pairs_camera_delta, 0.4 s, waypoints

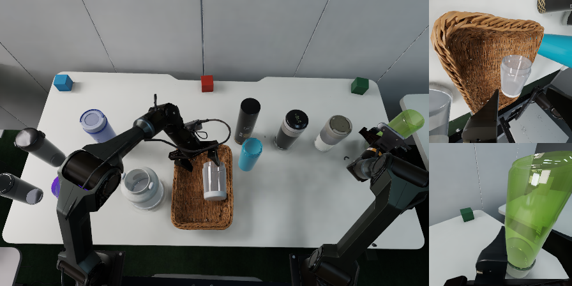R 617 -25 920, 74 -48 47, 66 68 -33, 71. L -35 68 843, 44 63 63, 89 -23 -39, 91. Camera 923, 2 -42 -91

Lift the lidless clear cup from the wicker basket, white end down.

R: position x=+2 y=-10 z=+2 rotation rx=+4.1 ry=+2.7 rz=-0.4 grip=-41 | L: position x=+0 y=+0 z=+0 grip=-1
